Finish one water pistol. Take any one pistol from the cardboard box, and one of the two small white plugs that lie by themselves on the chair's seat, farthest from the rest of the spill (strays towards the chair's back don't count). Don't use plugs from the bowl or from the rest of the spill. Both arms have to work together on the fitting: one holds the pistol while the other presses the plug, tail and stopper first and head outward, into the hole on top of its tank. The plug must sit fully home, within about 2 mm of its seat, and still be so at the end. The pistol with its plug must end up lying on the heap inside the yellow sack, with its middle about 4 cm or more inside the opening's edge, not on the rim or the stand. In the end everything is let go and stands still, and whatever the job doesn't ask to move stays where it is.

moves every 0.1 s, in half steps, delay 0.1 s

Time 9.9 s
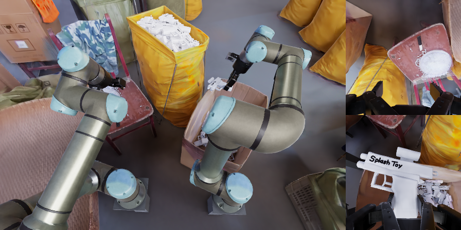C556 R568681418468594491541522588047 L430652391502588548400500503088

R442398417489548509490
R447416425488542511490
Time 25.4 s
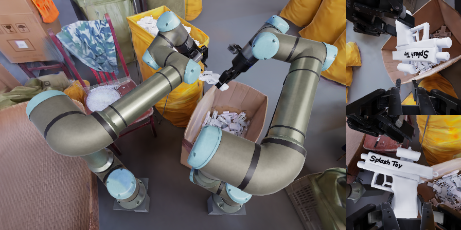C556 R553657397456590497569535563047 L535650421552583521427555459024

L493490502
hold
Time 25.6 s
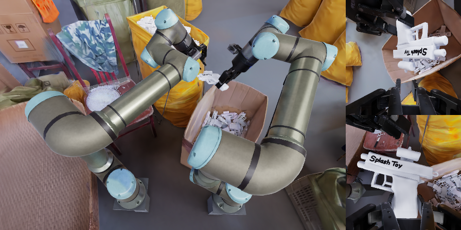C556 R553657397456590497569535563047 L534648422552583521427555459024

hold
L437482488
L310452444
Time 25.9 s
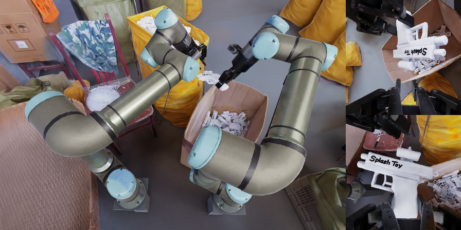C556 R553657397456590497569535563047 L533648421552583521427555459024

L207432388
L283452407
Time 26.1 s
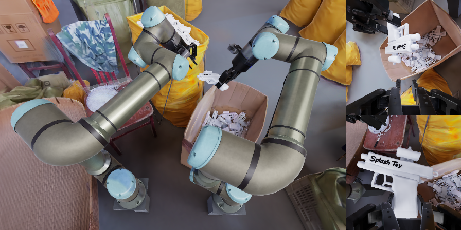C556 R553657397456590497569535563047 L514643416552583521427555459024

L364474424
L454494470
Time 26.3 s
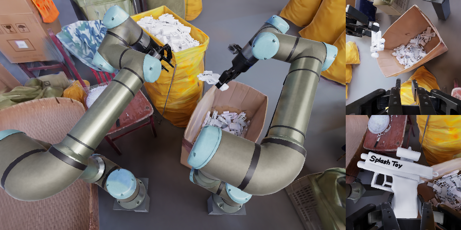C556 R553657397456590497569535563047 L494638407552583521427556459024

L463496475
L500502500
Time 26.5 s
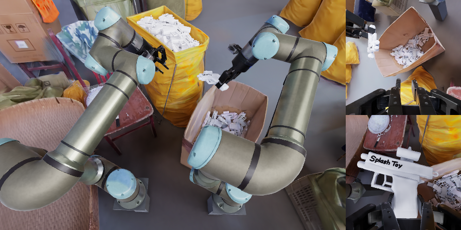C556 R553657397456590497569535563047 L489638403552583521427556459024

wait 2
R502498509501500498490
R507490535502502494490
R515480573503504490490
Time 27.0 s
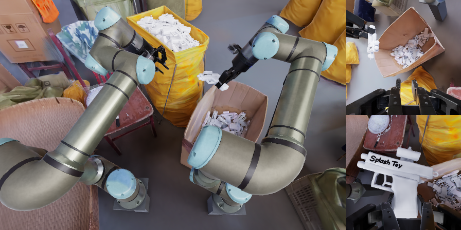C556 R553656398457590498570535563047 L489638403552583521427555459024

R518472613506508487490
R516468650509510484490
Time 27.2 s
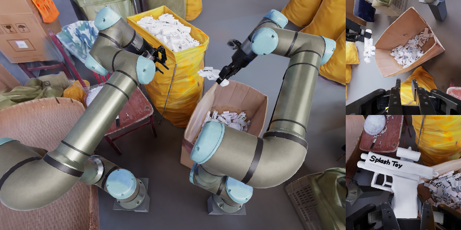C556 R555654405460592499572532562047 L489638403552583521427555459024

R506468683514514481490
R495468709516516482490
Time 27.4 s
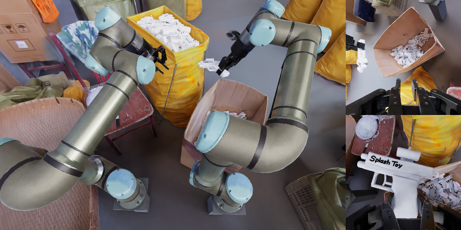C556 R556651419465593503575526560047 L489638404552583521427555459024

R477474726519518483490
R456478737521520485490
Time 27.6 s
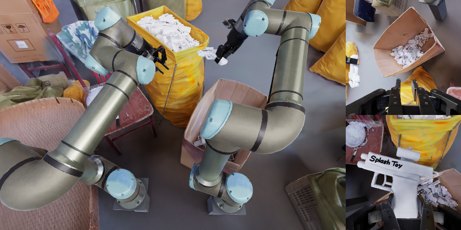C556 R555648438471595510580519557047 L489638404552583521427555459024

R431488736524520488490
R410496728527522493490
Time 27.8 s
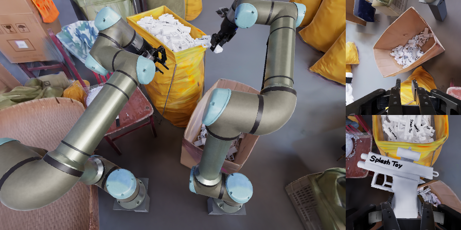C556 R551646459476595518584511553047 L489638404552583521427555459024

R394506713528520497490
R381510693527520499490
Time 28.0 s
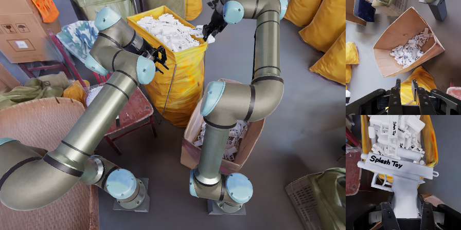C556 R543646479479594528587505548047 L489638404552583521427555459024

R376516665524518503490
R381518633522516504490
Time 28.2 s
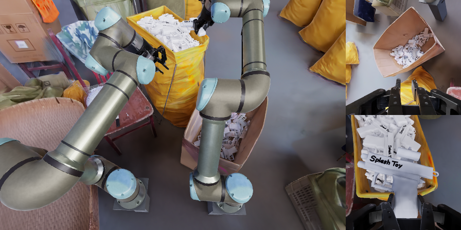C556 R532647496481591537590501543047 L489638404552583521427555459024

R396518604519512507490
R417516574515510506490
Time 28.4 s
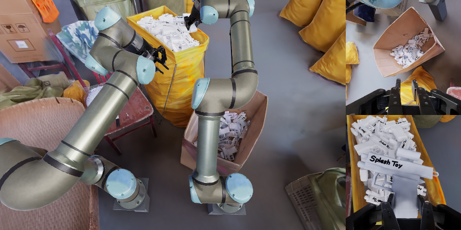C556 R522648508482588544592500539047 L489638404552583521427555459024

R448512544509506505490
R476506518
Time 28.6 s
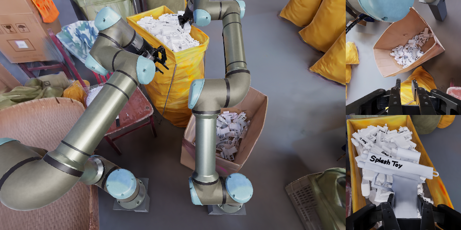C556 R515650514481585548593500536047 L489638404552583521427555459024

R495502505
hold
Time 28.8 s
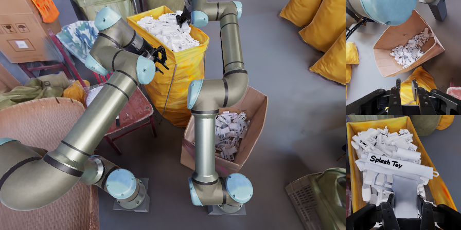C556 R513650516481585549593500535047 L489638404552583521427555459024

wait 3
R501508498496500499490
R502514494492500498490
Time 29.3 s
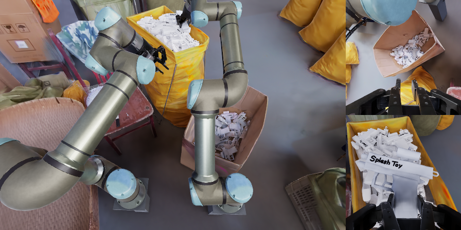C556 R513650516481585549594500535047 L489638404552583521427555459024

R502516494491500495490
R502512494493500496490
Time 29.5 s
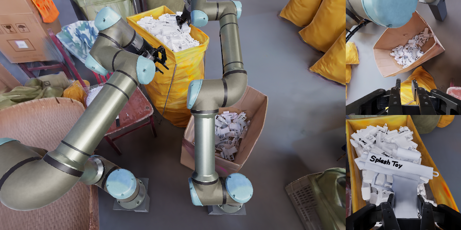C556 R513651515482586547594500535047 L489638404552583521427555459024

R501510496495500496490
R502512494494500498490
